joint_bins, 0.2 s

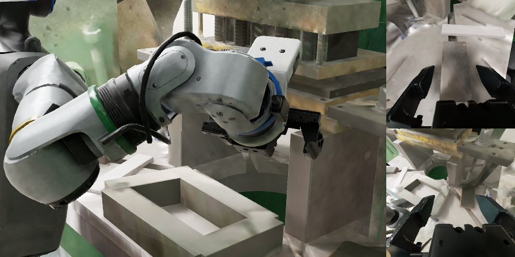R joints 44 -64 -80 -5 42 46 84, 157 -347 202, 72 38 -58, 45 -89 -2, 82. L joints 21 59 26 -14 -24 15 -72, 197 220 25, 38 -69 -62, -87 -49 1, 82. Camera -273 -755 421, 58 75 -32, 79 -61 0

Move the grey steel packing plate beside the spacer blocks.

128 128 128 128 128 128 128 255 126 126 124 133 130 122 127 255
